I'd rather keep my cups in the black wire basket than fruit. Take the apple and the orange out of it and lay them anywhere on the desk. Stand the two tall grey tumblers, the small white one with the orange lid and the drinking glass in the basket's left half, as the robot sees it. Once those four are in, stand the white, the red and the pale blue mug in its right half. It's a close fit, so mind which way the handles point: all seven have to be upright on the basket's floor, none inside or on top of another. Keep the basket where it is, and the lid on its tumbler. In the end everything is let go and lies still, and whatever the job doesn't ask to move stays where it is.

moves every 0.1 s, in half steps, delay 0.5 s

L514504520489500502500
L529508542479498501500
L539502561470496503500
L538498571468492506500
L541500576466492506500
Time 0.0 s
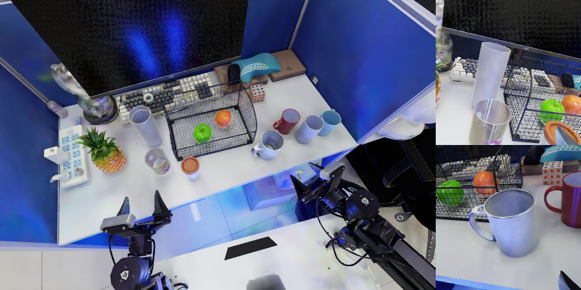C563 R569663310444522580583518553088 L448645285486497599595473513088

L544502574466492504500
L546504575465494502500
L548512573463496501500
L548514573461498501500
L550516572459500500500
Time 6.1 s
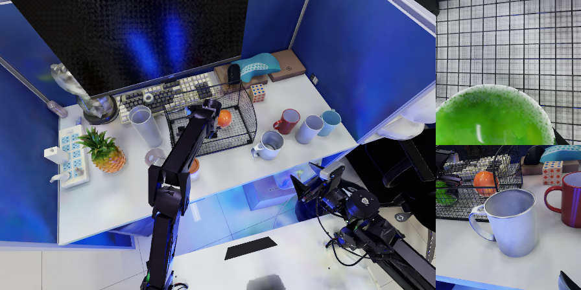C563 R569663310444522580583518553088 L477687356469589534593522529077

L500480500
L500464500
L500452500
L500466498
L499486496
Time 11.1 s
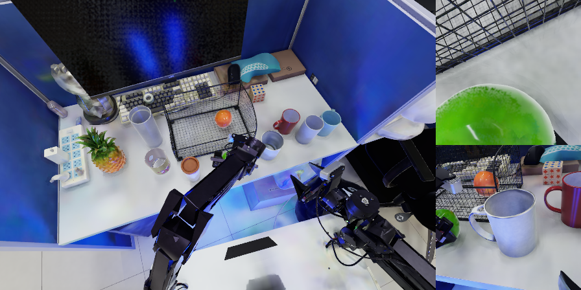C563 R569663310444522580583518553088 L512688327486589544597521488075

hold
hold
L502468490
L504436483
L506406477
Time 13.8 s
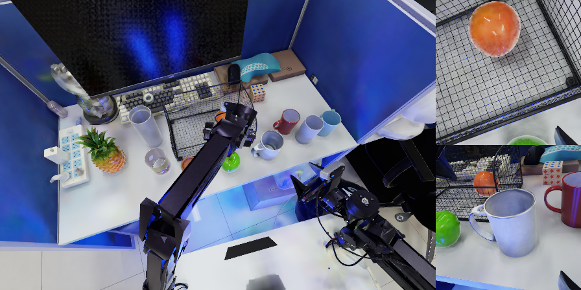C563 R569663310444522580583518553088 L508661346497582557599510491087

L508502533507506489500
L510496517506506493500
L511494507503506497500
L511494507503504497500
L509494504
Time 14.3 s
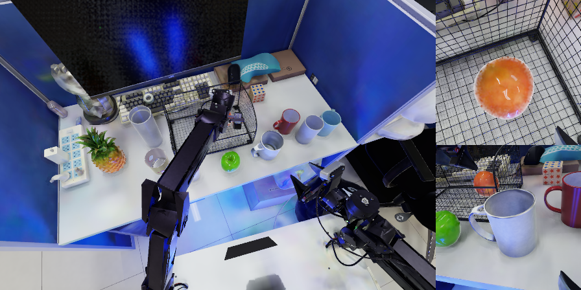C563 R569663310444522580583518553088 L504666364509577563599496490087

L509496504
L507498504
L505498503
hold
hold
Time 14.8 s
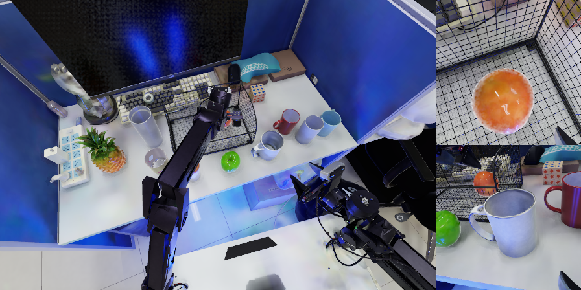C563 R569663310444522580583518553088 L504666367512576564599494489087

hold
L505522512
L509546521
L510564527
L509566529
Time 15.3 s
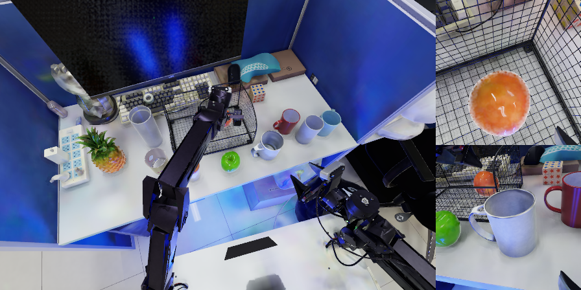C563 R569663310444522580583518553088 L505666367513575565599493488087

L507556531
L504548528
L500528518
L499520514
L501518515
L500514510
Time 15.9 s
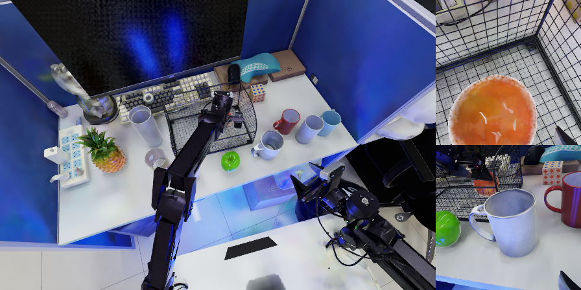C563 R569663310444522580583518553088 L507678372513576564599493488087

L495508503
L496496501502500500460
L496496501502500500460
L496498501502500500460
L496496499500500500460
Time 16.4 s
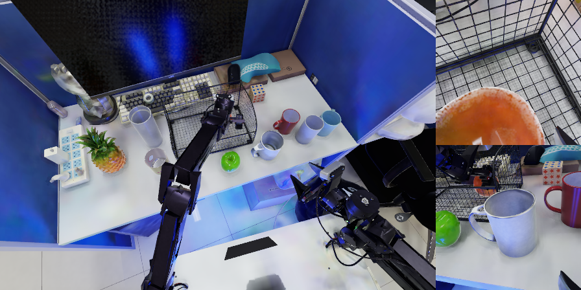C563 R569663310444522580583518553088 L508686376514575565599493487087

L497498497500500500460
L497498497500500500460
L498488500
L498478500
L500462500
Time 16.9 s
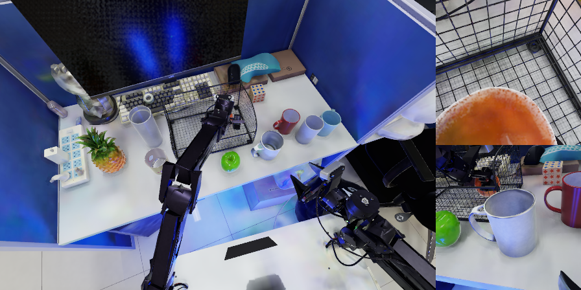C563 R569663310444522580583518553088 L509686376514575565599493487071

L501446502
L501458502
L500478502
L500494500
L500496502
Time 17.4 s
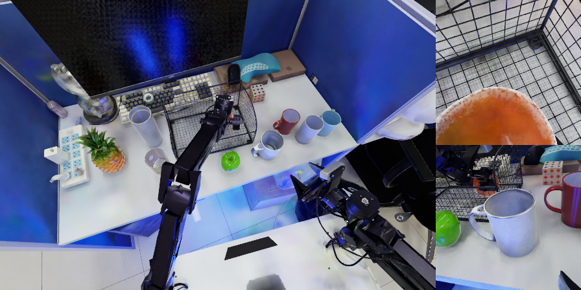C563 R569663310444522580583518553088 L508686376514576564599493487070

L500496502
L501494502
L501494502
L500496502
hold
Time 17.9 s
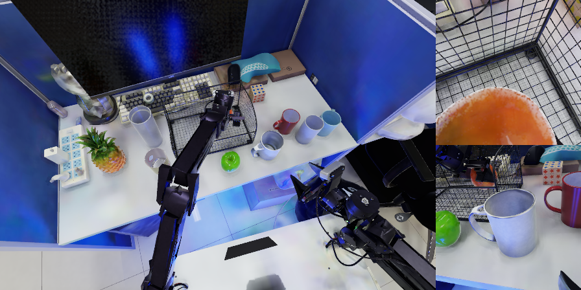C563 R569663310444522580583518553088 L508680376514575565599493487070

hold
L483474484500496500490
L467452465
L452428445500492500490
L440422434500490500490
L439430421498488500490
L441436413498488501490
L440444407496488501490
L441450403496490501490
L440462399496490501490
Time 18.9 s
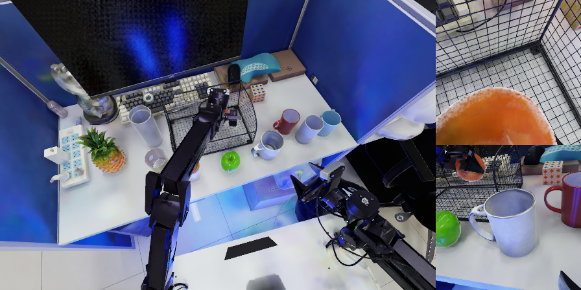C563 R569663310444522580583518553088 L502669369513574566599493489070

L438470398498488501490
L430484399498488501490
L426494400496490501490
L416510405496490501490
L415522411496492501490
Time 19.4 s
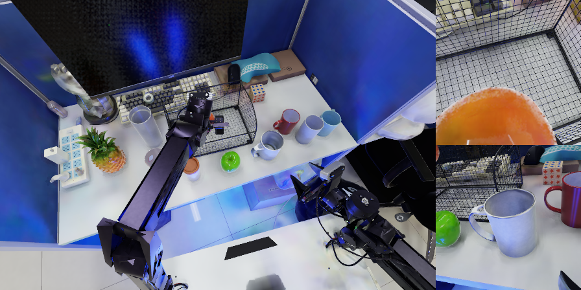C563 R569663310444522580583518553088 L488651348508574567600493497070

L410536422496494501490
L407542432496494501490
L408552440498496501490
L409556445498496500490
L410568453500496500490
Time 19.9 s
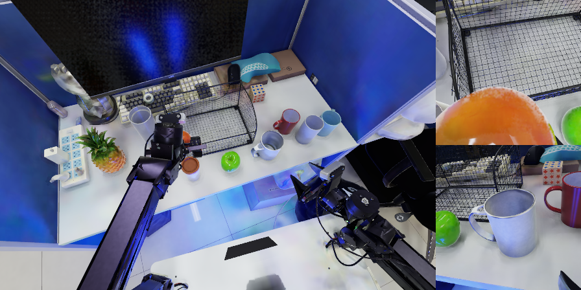C563 R569663310444522580583518553088 L470646324501574567600492506070

L415574461500498500490
L421586477500498500490
L426592490500498500490
L440592502500498500490
L453584509502498500490
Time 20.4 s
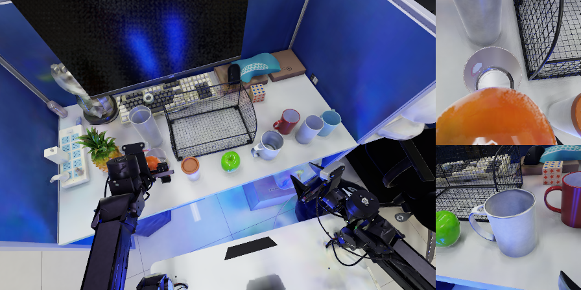C563 R569663310444522580583518553088 L446657307495575566599493515070

L469564511
L480550507
L491536504502500499490
L498532501
L502520500
